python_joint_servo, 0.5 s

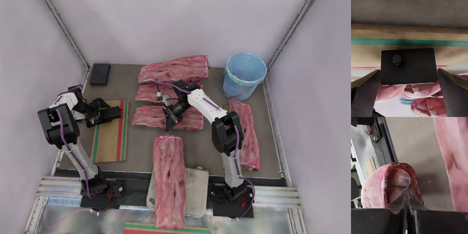R joints 32 123 106 -69 -52 -20, 266 12 130, -40 69 -60, 61 -28 -74, 0. L joints 23 119 83 -53 24 -84, 388 357 30, 15 -38 -91, 96 29 4, 90. Camera -110 -48 968, 47 2 -88, 4 -100 0
right.servo_j([0.559, 2.147, 1.844, -1.208, -0.908, -0.340])
right.gripper.move(0.000)
left.servo_j([0.396, 2.081, 1.442, -0.927, 0.428, -1.459])
left.gripper.move(0.090)

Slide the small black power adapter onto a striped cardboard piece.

left.servo_j([0.397, 2.069, 1.444, -0.953, 0.435, -1.455])
